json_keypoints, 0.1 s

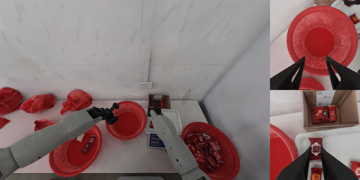R 590 -93 126, 49 -8 -87, -16 -99 0, 28. L 517 218 190, 35 -35 -87, -71 -71 0, 61. Base. Camera 159 61 912, 66 0 -75, 0 -100 0
{"right": {"points": [531.5, -82.6, 230.9, 593.8, -68.8, 126.4, 585.9, -116.3, 126.6]}, "left": {"points": [475.2, 259.8, 294.2, 488.7, 189.4, 189.9, 545.7, 246.4, 189.9]}, "base": [0.0, 0.0, 0.000]}

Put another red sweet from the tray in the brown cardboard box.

{"right": {"points": [561.3, -89.9, 233.4, 622.7, -76.4, 128.9, 616.2, -120.0, 128.8]}, "left": {"points": [475.4, 259.9, 294.4, 488.9, 189.3, 190.1, 545.9, 246.5, 190.1]}}
